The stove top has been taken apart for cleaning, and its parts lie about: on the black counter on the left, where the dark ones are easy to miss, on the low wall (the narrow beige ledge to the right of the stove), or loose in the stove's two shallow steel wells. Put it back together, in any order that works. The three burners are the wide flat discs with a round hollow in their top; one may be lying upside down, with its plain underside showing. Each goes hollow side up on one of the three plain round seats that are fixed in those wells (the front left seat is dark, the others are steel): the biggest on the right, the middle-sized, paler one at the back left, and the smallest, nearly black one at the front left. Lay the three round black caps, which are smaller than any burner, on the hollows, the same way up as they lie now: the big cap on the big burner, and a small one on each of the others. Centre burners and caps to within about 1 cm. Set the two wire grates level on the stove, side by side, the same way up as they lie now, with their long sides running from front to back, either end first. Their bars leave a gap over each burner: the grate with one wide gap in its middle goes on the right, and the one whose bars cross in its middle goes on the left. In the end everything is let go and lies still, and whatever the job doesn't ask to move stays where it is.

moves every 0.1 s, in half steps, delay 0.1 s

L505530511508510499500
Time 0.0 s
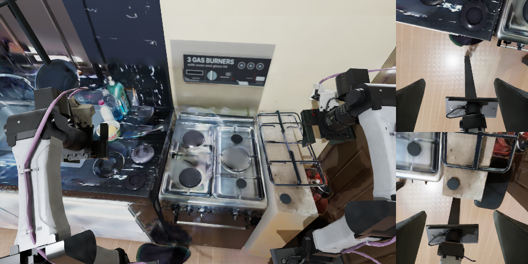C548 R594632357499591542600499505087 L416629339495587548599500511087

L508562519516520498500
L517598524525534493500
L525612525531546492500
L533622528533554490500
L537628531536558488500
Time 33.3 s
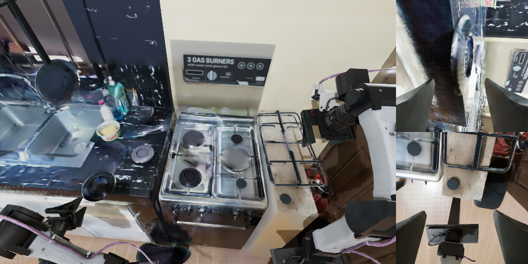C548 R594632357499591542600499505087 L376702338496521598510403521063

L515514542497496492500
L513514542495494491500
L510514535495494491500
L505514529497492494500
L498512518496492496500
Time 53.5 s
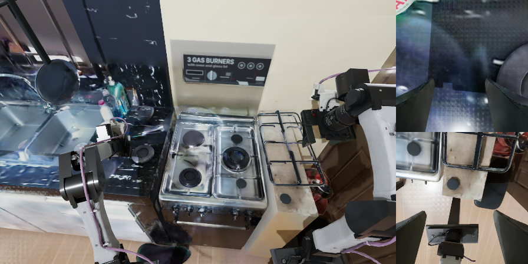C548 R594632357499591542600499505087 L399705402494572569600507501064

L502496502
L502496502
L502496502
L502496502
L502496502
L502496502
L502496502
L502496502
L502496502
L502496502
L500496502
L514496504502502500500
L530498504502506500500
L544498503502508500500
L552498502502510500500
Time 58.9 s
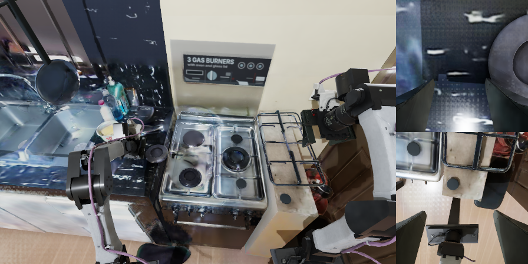C548 R594632357499591542600499505087 L418703397505578562599505486064

L546356536528500556500
L592406519520498585500
L614456505514492604500
L602494488510482616500
L581508479509472624500
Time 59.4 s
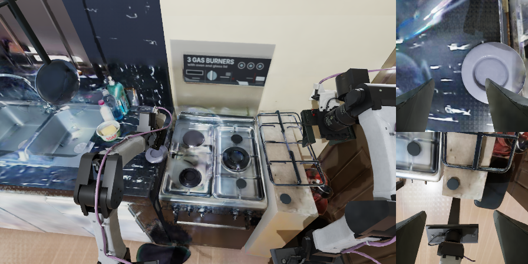C548 R594632357499591542600499505087 L444683402479563575586549483064

L565532476505468624500
L560532483510468620500
L539526495515472594500
L521532494513474574500
L496536498508478549500
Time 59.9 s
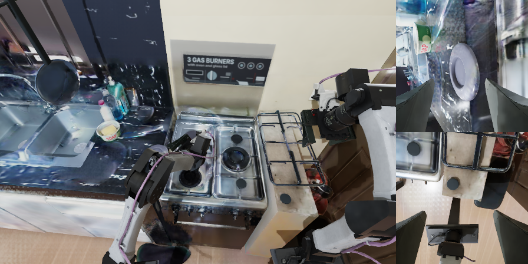C548 R594632357499591542600499505087 L463697398442533574540591491064

L486544500504482533500
L486534502502486518500
L491526507503490510500
L495510511505492505500
L496502514506494503500
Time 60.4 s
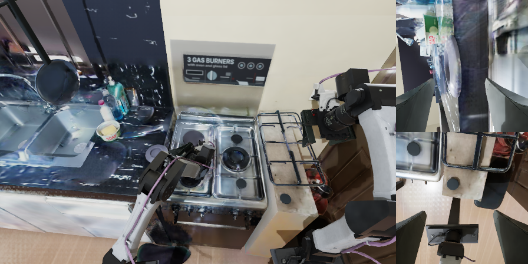C548 R594632357499591542600499505087 L462705396434525571528596492064

L498500514506494503500
L498500514506494503500
L499500512506494503500
L497502512506494503500
L497502512504494502500
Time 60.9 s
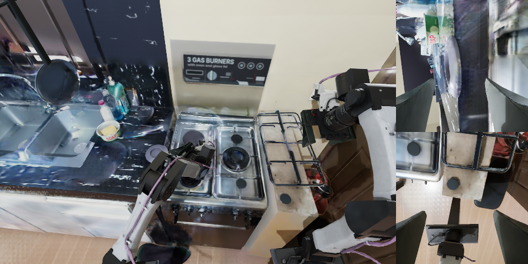C548 R594632357499591542600499505087 L462705396434524571528596493064

L497504512504494502500
L497504512504494502500
L495504509504494502500
L495504509504496502500
L495506509504496502500
